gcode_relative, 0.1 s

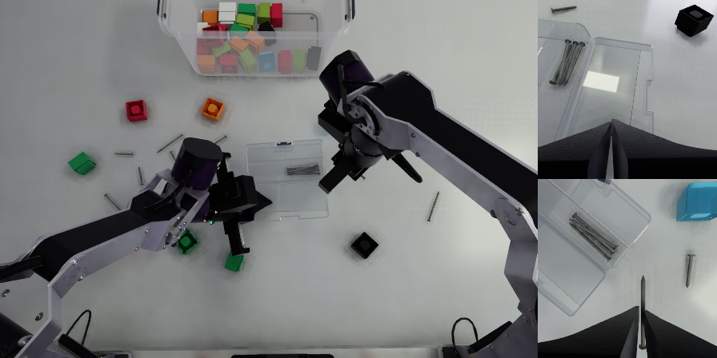R 310 -125 63, 0 1 -100, 68 -73 0, 2. L 262 22 14, 14 -68 -72, -98 -18 -2, 0. Camera 119 6 751, 24 1 -97, -3 -100 -2

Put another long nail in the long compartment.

T1 G91 G1 X1.2 Y15.2 Z-0.3 A0.3 B-0.1 C10.2 S0.0
